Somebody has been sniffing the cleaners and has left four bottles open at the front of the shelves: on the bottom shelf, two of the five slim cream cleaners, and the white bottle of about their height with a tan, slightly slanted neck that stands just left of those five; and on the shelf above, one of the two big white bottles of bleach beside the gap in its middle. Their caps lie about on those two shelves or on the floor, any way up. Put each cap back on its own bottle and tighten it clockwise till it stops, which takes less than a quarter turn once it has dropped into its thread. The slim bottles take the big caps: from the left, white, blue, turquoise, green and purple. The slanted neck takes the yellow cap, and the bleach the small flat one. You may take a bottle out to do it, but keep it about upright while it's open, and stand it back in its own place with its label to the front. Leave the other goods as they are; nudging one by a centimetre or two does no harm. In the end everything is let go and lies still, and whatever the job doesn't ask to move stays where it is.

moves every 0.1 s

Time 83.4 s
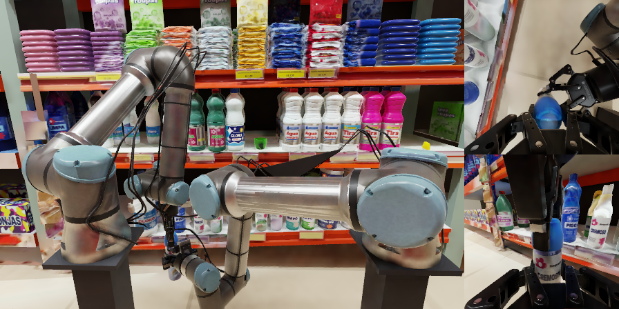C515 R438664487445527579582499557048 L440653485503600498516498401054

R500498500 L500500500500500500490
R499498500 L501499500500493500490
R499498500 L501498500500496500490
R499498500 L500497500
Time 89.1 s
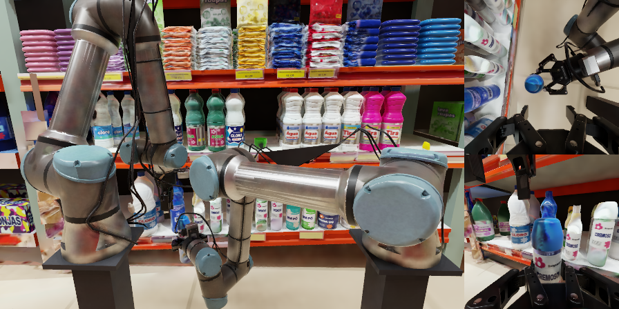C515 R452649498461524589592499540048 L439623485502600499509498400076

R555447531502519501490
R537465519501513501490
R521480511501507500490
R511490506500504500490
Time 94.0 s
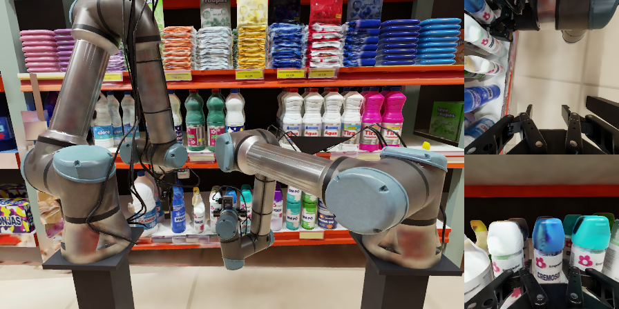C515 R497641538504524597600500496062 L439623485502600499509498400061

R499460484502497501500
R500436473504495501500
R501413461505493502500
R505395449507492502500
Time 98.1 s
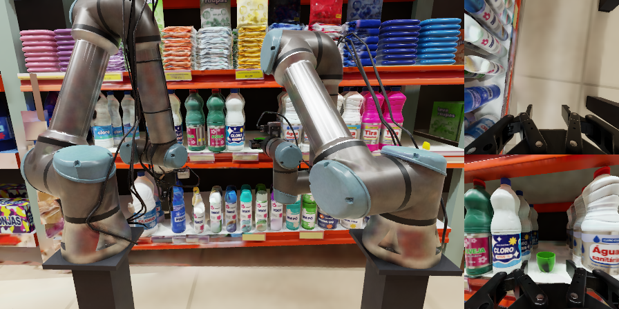C515 R532557520487506599599500513076 L439623485502600499509498400061

hold
R498504513
R495511542
R493518571
R493520578
R495516564
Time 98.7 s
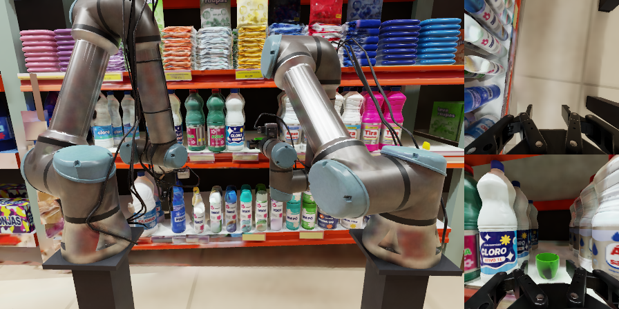C515 R530560532487505599599500513076 L439623485502600499509498400061

R497511543
R499506524
R500504512
R501502506
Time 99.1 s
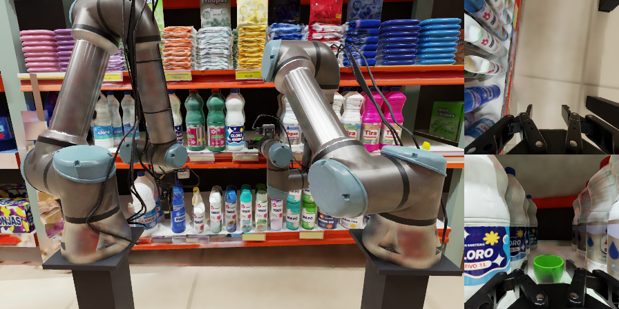C515 R530562540487505599599500513076 L439623485502600499509498400061

R501502503
hold
hold
hold
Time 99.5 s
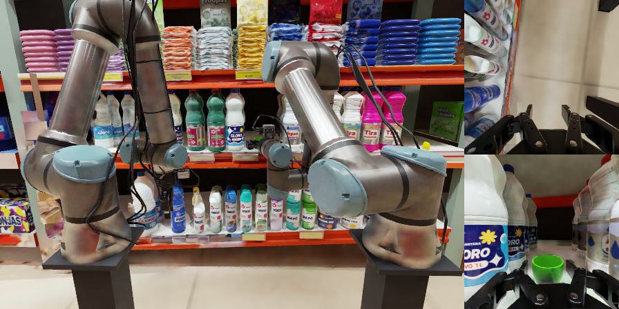C515 R530563541487506599599500513076 L439623485502600499509498400061

hold
hold
hold
hold
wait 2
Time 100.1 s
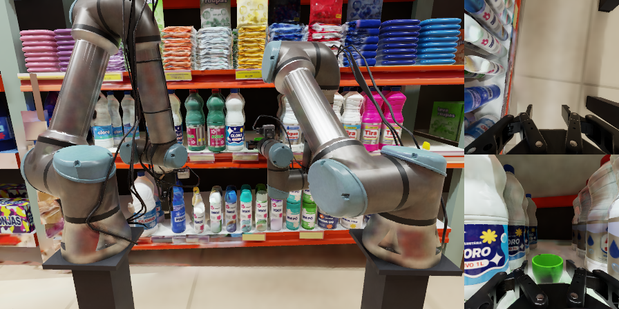C515 R530563541487506599599500513076 L439623485502600499509498400061

R500498500501500500460
R500498501501500500460
R499498501501500500460
R499499501
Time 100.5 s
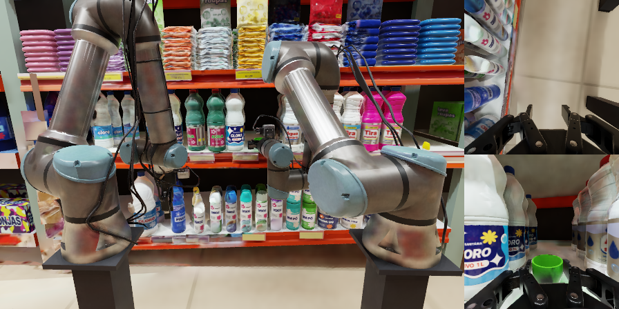C515 R530562541487505599599500513059 L439623485502600499509498400061

R499500501500500500460
R500500500500500500460
R500491500499500500460
R500482500499500500460
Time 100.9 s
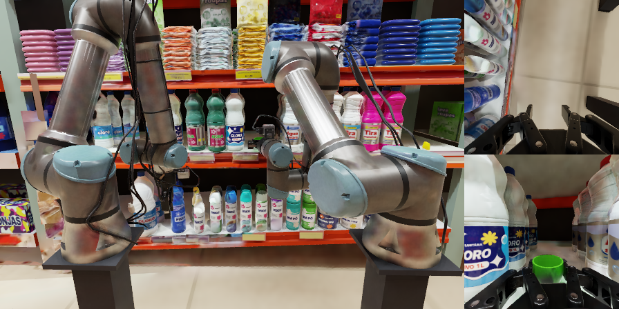C515 R530562541487505599599500513054 L439623485502600499509498400061

R500482500
R500485499
R500491499
R501495499
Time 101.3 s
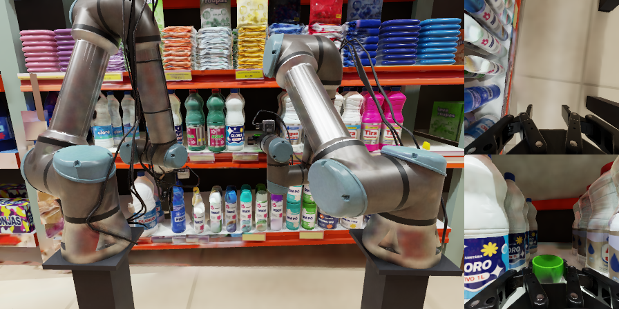C515 R530558541487505599599500513054 L439623485502600499509498400061

R501497499
hold
hold
hold
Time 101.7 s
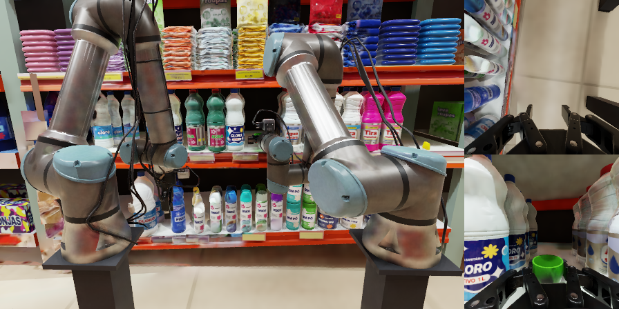C515 R530557541487506599599500513054 L439623485502600499509498400061

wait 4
R500500501498501499490
R501498501494501499490
R502497501490502497490
R503495498486502496490
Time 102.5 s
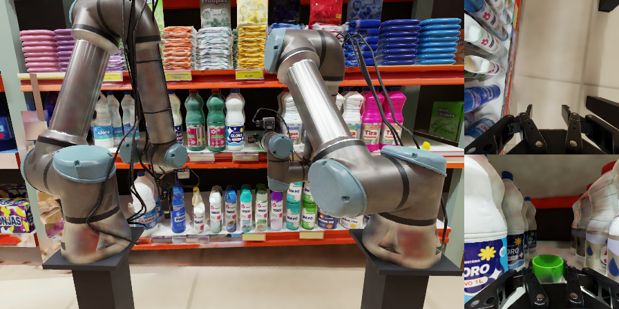C515 R531557541488510599599499512054 L439623485502600499509498400061

R504495494482502495490
R506496488479502494490
R509498481476502493490
R511501472474503493490
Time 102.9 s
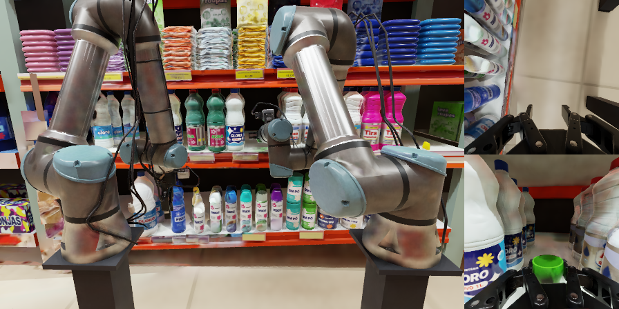C515 R532556539491527596599497511054 L439623485502600499509498400061

R514504464473503492490
R516507455472503492490
R519509449472503491490
R520511444473503491490
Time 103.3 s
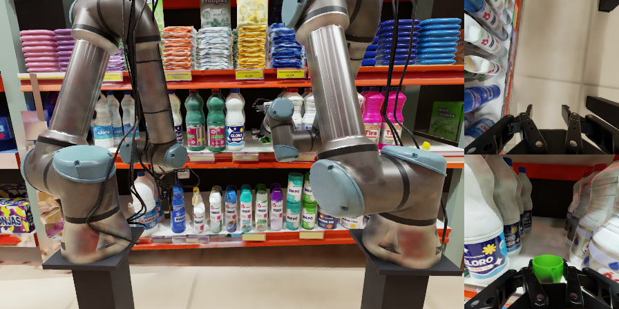C515 R536557530496549587599492509054 L439623485502600499509498400061

R520513441475502492490
R520513442477502492490
R518513446480502493490
R515512454484501494490
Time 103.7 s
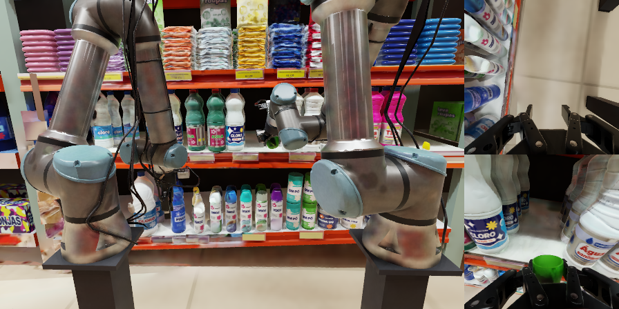C515 R541560516501565576599488509054 L439623485502600499509498400061

R511509465488501496490
R507506477493500498490
R504504486496500499490
R502502493
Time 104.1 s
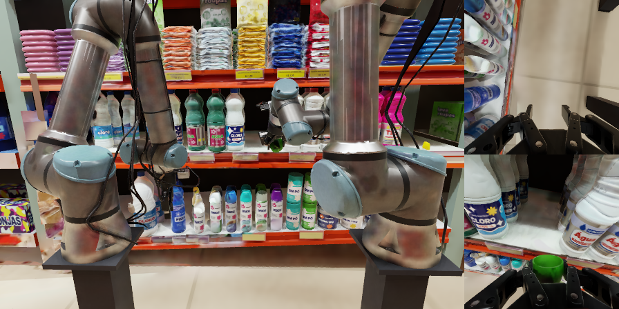C515 R543562510503571571599486510054 L439623485502600499509498400061

R501501497
hold
hold
R503508499497501499490
R514528497490503498490
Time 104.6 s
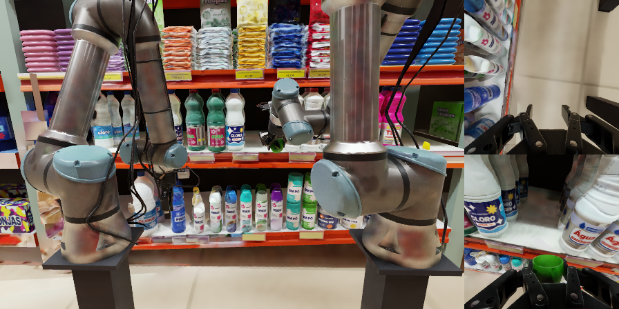C515 R543563509503572570598486510054 L439623485502600499509498400061

R528556492479505496490
R544584484468508494490
R557605472458510494490
R563613457452512494490
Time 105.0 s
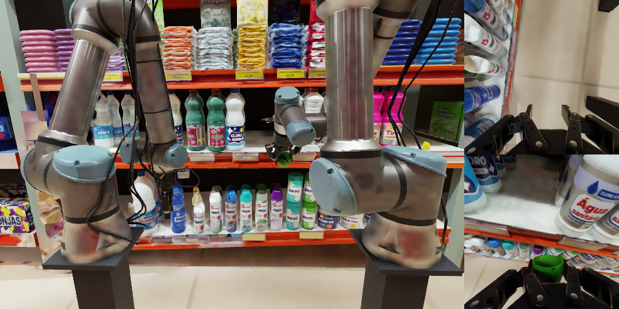C515 R552580506510585551598484508054 L439623485502600499509498400061

R550588462462510496490
R547580455463510498490
R540566454467509499490
R532552459472507500490
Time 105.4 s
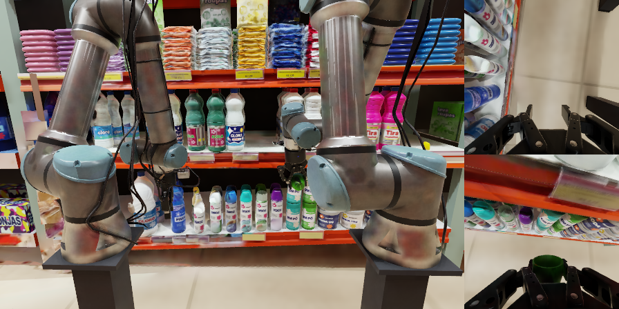C515 R565601495515597520598483505054 L439623485502600499509498400061

R522536470480505500490
R513521481488503500490
R507511491493502500490
R503505496497501500490
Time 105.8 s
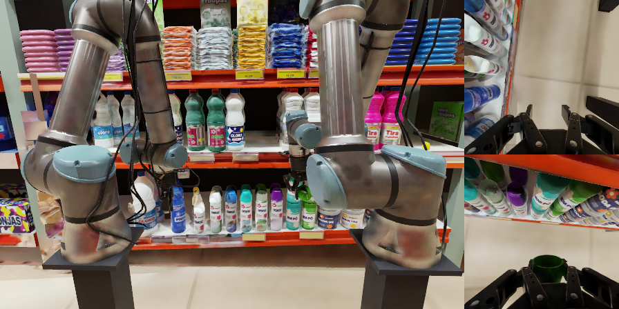C515 R569608489516599506599484504054 L439623485502600499509498400061

R502503499
hold
hold
hold
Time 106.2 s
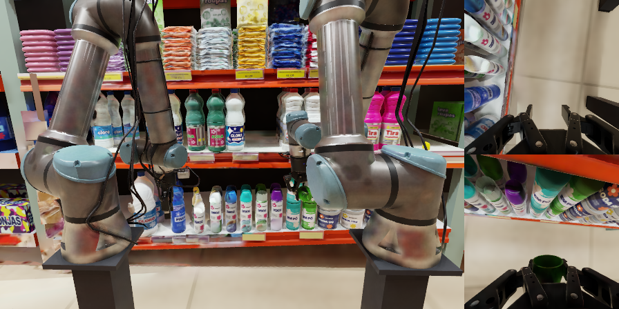C515 R569608489516599505599484503054 L439623485502600499509498400061

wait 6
L502502501501500501500
L507508505503500505500
L515515510508499510500
L525522516513499514500
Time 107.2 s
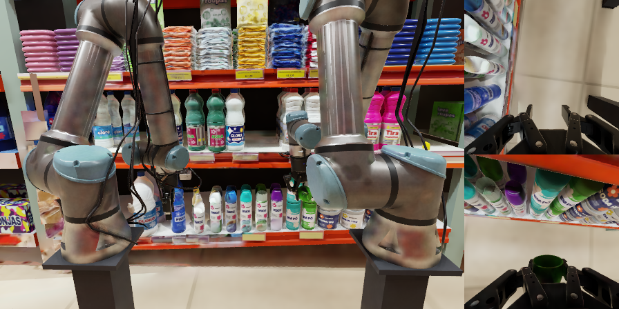C515 R569608489516599506599484503054 L441625486498600501509501400061

L537526522520498517500
L549527525527498518500
L560524525533498517500
L568519523538499513500
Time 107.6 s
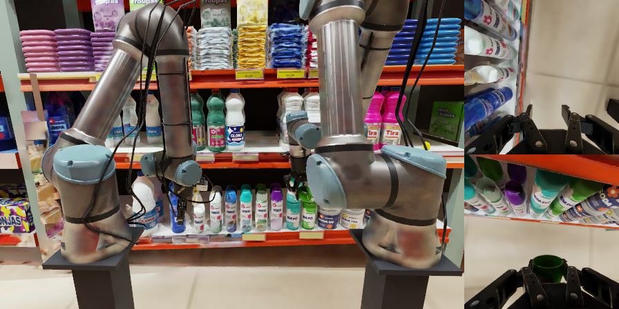C515 R569608489516599506599484503054 L451631491483596520509522403061

L573512518539500508500
L572506512538501503500
L565501507534501499500
L551498503526502497500
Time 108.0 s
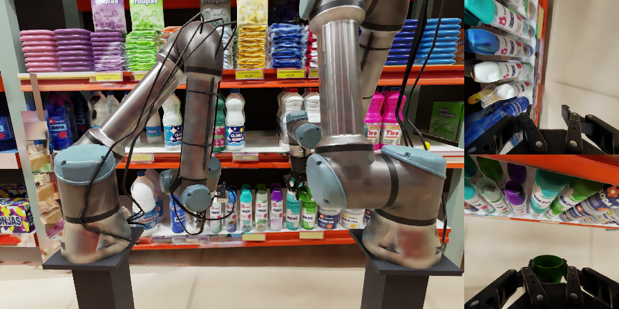C515 R569608489516599506599484503054 L467634495479585549507551414061

L534498501517501497500
L521498500510501498500
L511499500505500499500
L506499500
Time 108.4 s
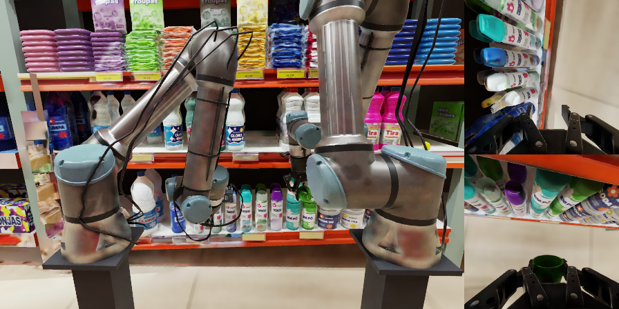C515 R569608489516599506599484503054 L474633495481579558507560420061

L503500500
hold
hold
L505500503502499498500
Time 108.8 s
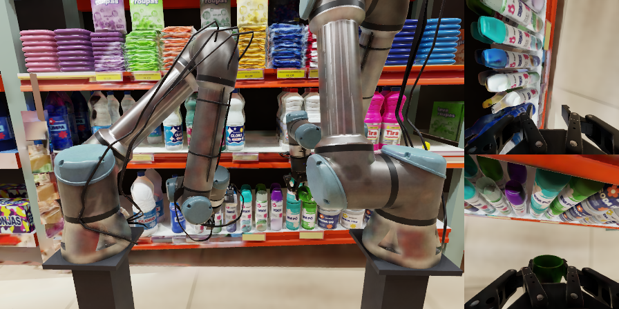C515 R569608489516599506599484503054 L474633495481579559508561421061

L518502511505497494500
L537503521511493486500
L560505533517488478500
L580506542523482468500
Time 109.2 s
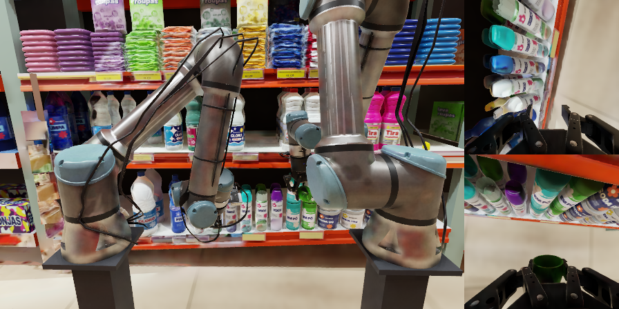C515 R569608489516599506599484503054 L482634499485575564518566427061

L595507548528478459500
L603508550531474451500
L604508547532472444500
L598508541532471439500
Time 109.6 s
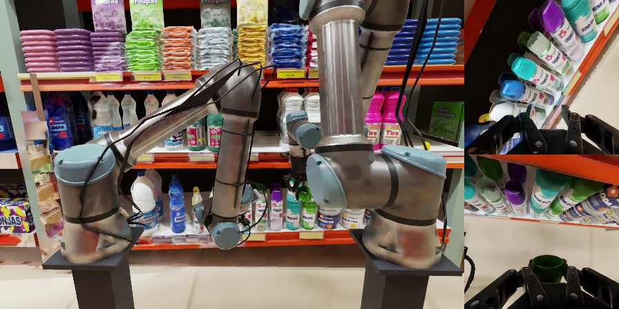C515 R569608489516599506599484503054 L506636511496561579556567451061

L588509533530472436500
L573510525528474436500
L558511517525477438500
L542511510521480444500
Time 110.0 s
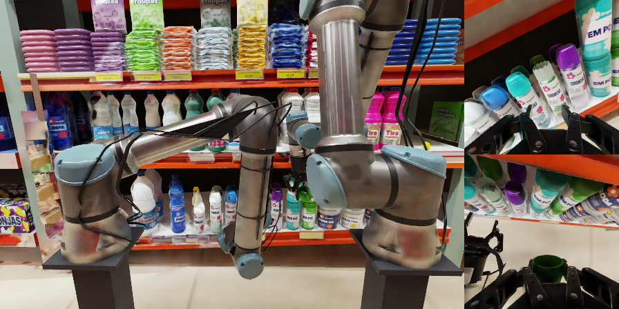C515 R569608489516599506599484503054 L526638518504539592592535481061

L529510505517484452500
L518509502512488464500
L510506501507492477500
L505504500504496487500
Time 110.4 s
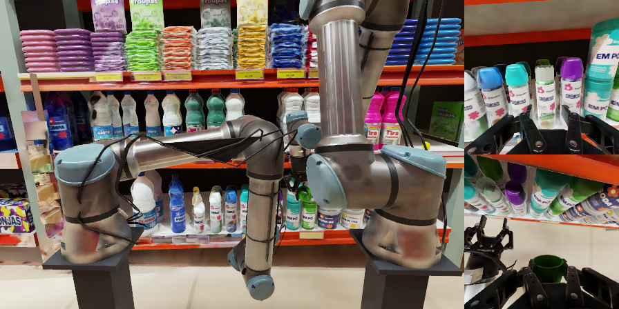C515 R569608489516599506599484503054 L532640519505527596600504494061

L502502500502498493500
L500501500501499497500
hold
hold
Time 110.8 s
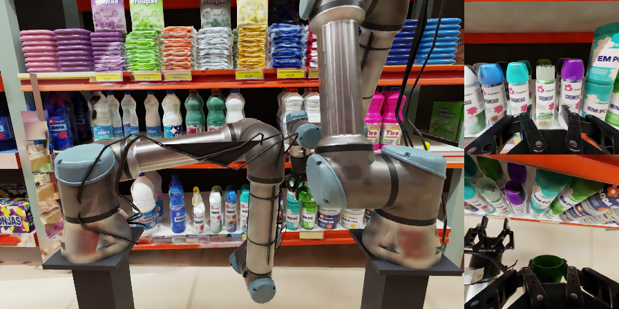C515 R569608489516599506599484503054 L532641519504526596600500495061

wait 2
L501501511
L503502535
L503501560
L502499567
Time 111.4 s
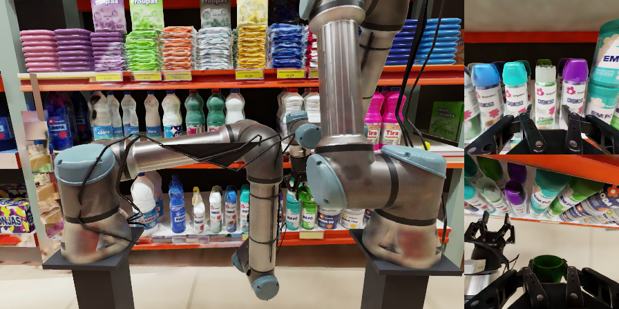C515 R569608489516599506599484503054 L533641525504526597600500496061

L501498555
L500498537
L500499521
L500499511
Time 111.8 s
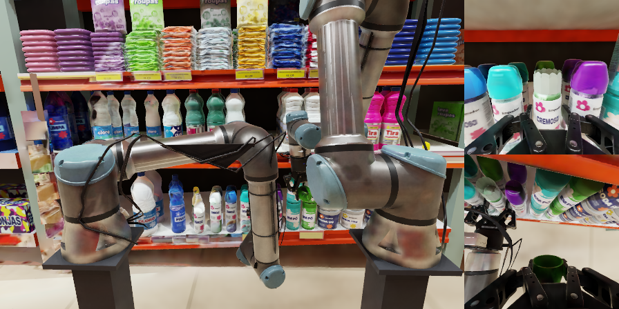C515 R569608489516599506599484503054 L533641536504526597600500496061

L500500504
hold
L500501497
L500501496
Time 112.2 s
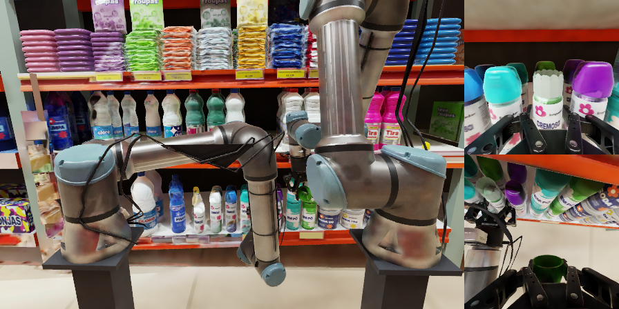C515 R569608489516599506599484503054 L533641538504526597600500495061

L500501496
L500500496
L500500497
hold
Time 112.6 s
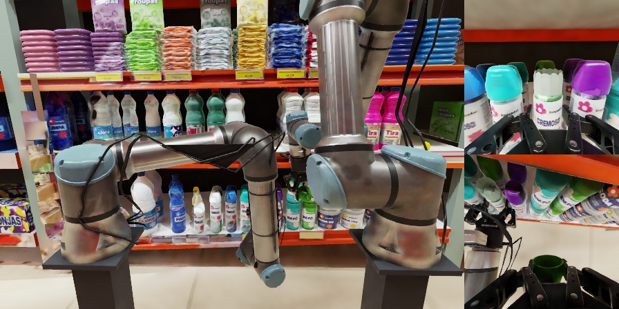C515 R569608489516599506599484503054 L533641537504526596600500495061

hold
hold
hold
L500499502
L500499502
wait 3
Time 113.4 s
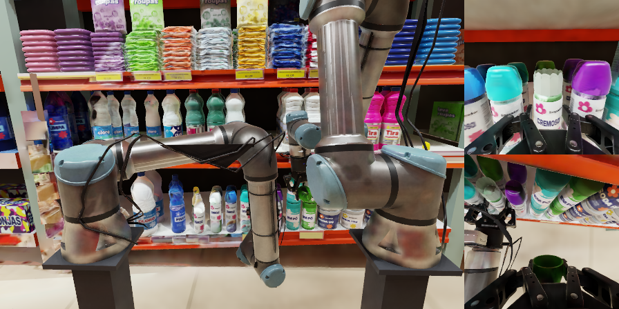C515 R569608489516599506599484503054 L533641537504526596600500496061

hold
hold
L500500499500500500460
L500500499500500500460
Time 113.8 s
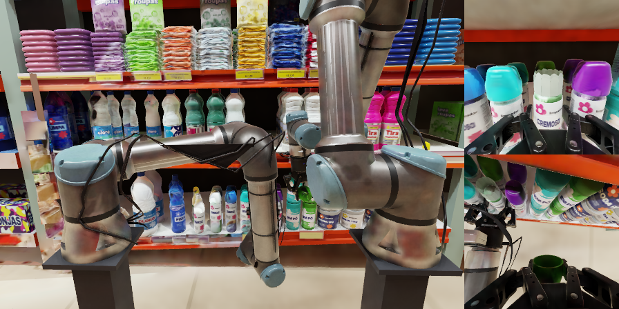C515 R569608489516599506599484503054 L533641537504526597600500496061

L500500499500500500460
hold
L500492499500500500460
L500484499500500500460
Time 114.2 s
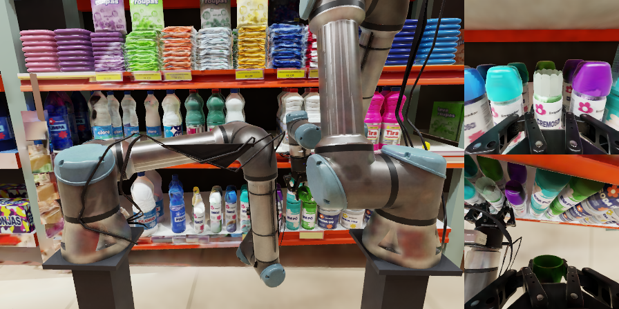C515 R569608489516599506599484503054 L533640537504526596600500495048

L500484500500500500460
L500487500
L500492500
L500496500
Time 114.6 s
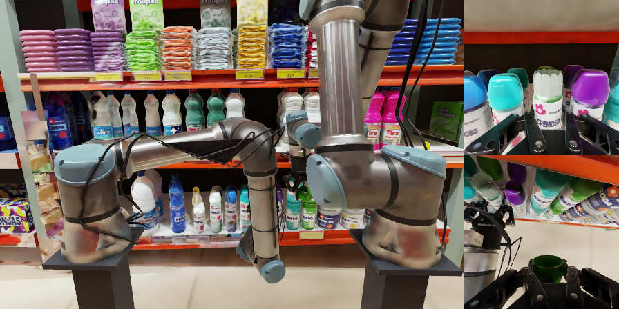C515 R569608489516599506599484503054 L533637537504526596600500495048

hold
hold
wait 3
L499501490500501500490
L496500464500505500490
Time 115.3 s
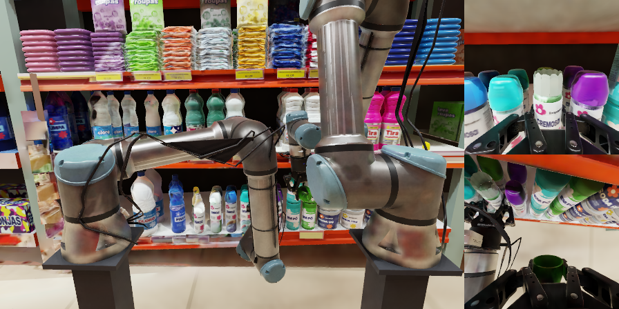C515 R569608489516599506599484503054 L533637536505526596600500495048

L489496433500509500490
L481489408500513500490
L475482401500514500490
L476480415500513500490
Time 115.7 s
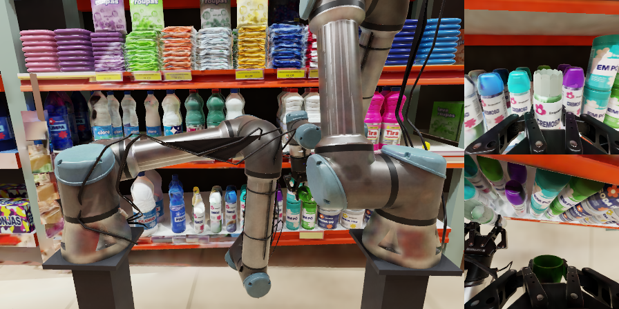C515 R569608489516599506599484503054 L529635517513526596599501486048

L481483441500509500490
L487488465500506500490
L493493482
L496496491
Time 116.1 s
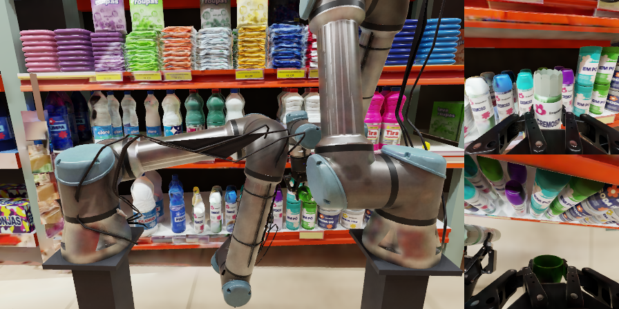C515 R569608489516599506599484503054 L525632506519526595598501480048

L498498496
L499499498
hold
hold
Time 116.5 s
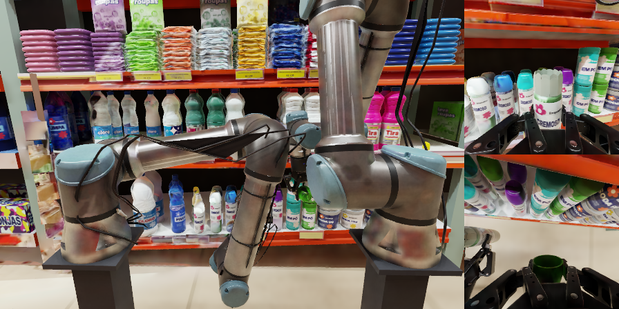C515 R569608489516599506599484503054 L525631505520526595598501480048

L506491495499504500490
L520467479497514501490
L535434457496529501490
L544401434497542501490
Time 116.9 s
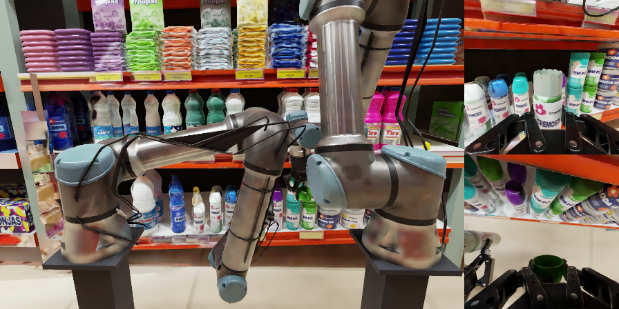C515 R569608489516599506599484503054 L529624501529528591595500470048

L536413442499537500490
L531404435502539499490
L521417443504533499490
L513439458503524499490
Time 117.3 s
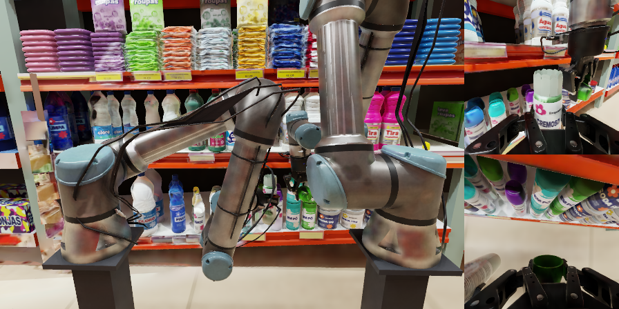C515 R569608489516599506599484503054 L537602486556528578581500441048

L508460472503515499490
L504478484501508500490
L502490492501504500490
L501496496
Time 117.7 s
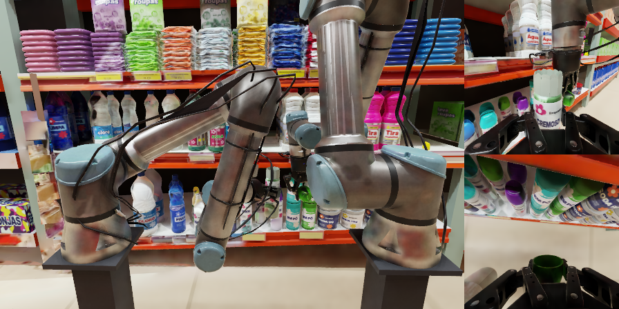C515 R569608489516599506599484503054 L538595481564526572575501434048

L501498499
hold
hold
hold
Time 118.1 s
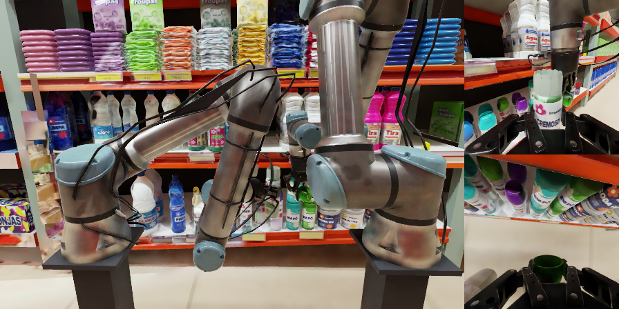C515 R569608489516599506599484503054 L539594480564526572574501433048

L523500473499509500490
L568497406499530500490
L567497407499530500490
L591492346500547500490
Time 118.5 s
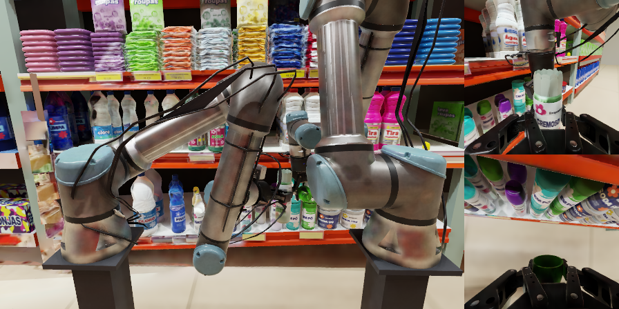C515 R569608489516599506599484503054 L549594466575527560562501422048

L568493375500538500490
L549493403500528500490
L540493405500527499490
L526495434500518499490
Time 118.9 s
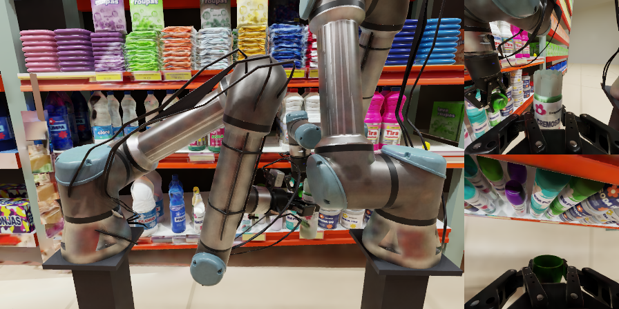C515 R569608489516599506599484503054 L563592439589527537538501408048

L518497452500513499490
L510498472500508500490
L505499485500504500490
L502499493
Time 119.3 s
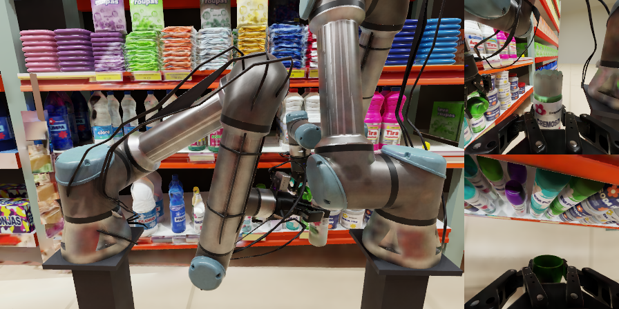C515 R569608489516599506599484503054 L567591430592526529530501405048

L501500496
hold
hold
hold
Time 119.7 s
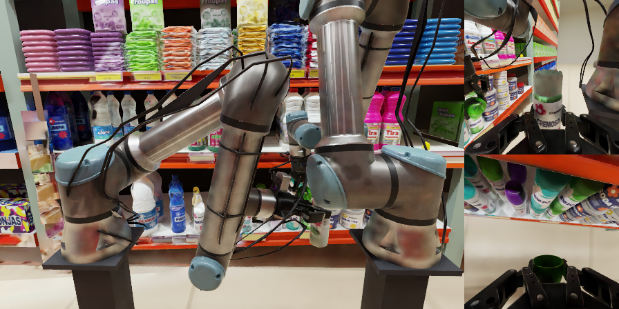C515 R569608489516599505599484503054 L567591429592526529529501404048

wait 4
R502501497497501500490
R504502492494502501490
R508503486490503502490
R511503480486505503490
R513502473482507503490
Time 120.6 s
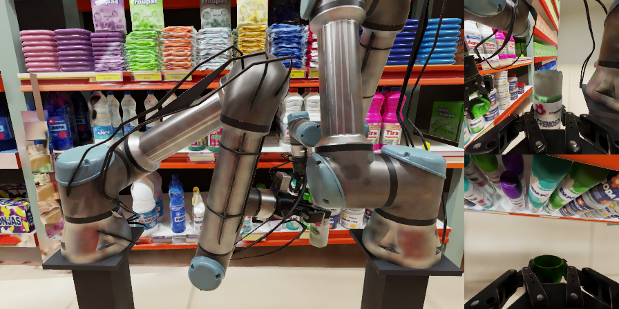C515 R571609485515599498599485502054 L567591430592527529530501405048

R515500466479508504490
R516497460475510505490
R516492454473511506490
R515486449470512508490
